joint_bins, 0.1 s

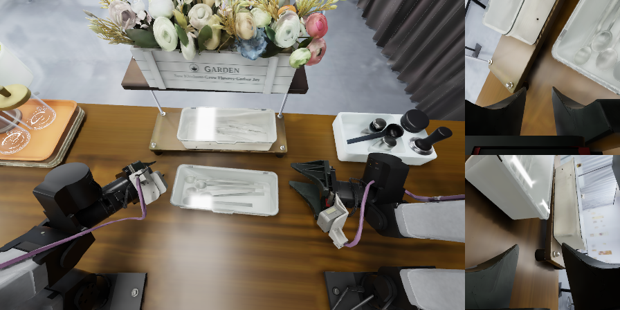R joints 1 91 12 39 -72 -106, 254 -157 57, 23 95 -19, 42 8 90, 61. L joints -13 55 9 20 24 50, 270 201 72, 71 -58 -40, -69 -44 -58, 37. Camera 63 4 546, 46 0 -89, 0 -100 0

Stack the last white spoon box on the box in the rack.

128 128 128 128 128 128 180 135 136 126 137 142 142 132
